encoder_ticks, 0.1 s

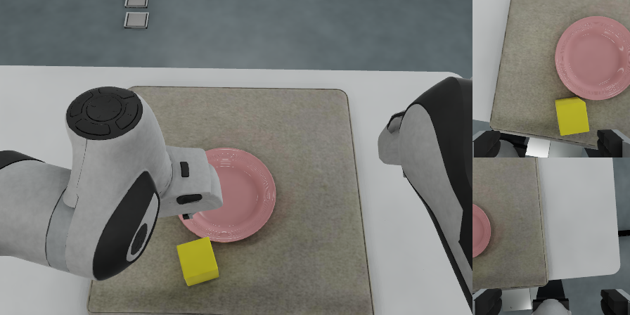R joints -1 -42 -1 -145 -1 102 46, 326 -260 355, -2 -1 -100, -3 -100 1, 78. L joints -6 -47 -18 -163 -15 117 20, 276 130 245, 0 -1 -100, 23 -97 1, 78. Camera 57 -7 868, 47 4 -88, 8 -100 0
2040,1570,2041,395,2036,3211,2572,78,1984,1517,1848,192,1880,3381,2279,78

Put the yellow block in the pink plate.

2040,1570,2041,395,2036,3211,2572,78,1965,1544,1805,164,1844,3438,2231,78
